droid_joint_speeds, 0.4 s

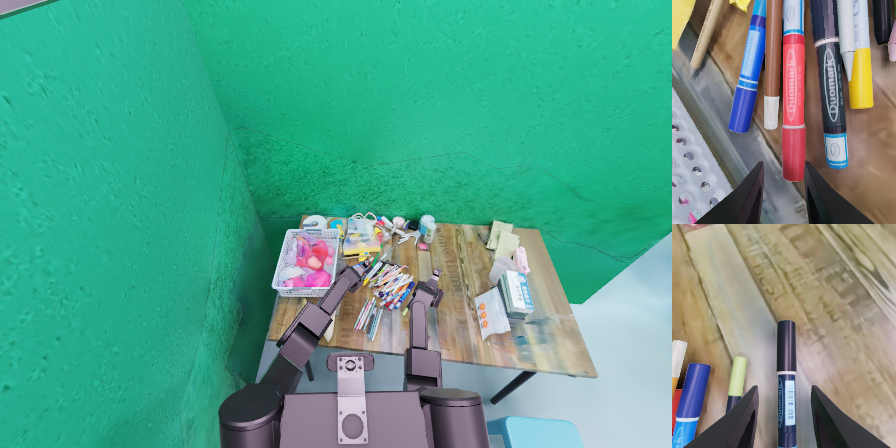R joints -23 2 -7 -79 7 -26 61, 535 -347 58, 56 -39 -73, -56 -83 0, 36. L joints 47 7 -38 47 -1 -13 -66, 607 -17 45, 48 4 -88, -66 -64 -39, 28. Camera -128 11 1171, 69 1 -73, -1 -100 -3

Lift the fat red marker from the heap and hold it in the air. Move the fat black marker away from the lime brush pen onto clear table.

[0.00, 0.00, 0.00, 0.01, -0.01, 0.00, -0.02, 0.63, 0.03, -0.02, -0.10, -0.02, 0.09, 0.05, 0.02, 0.72]
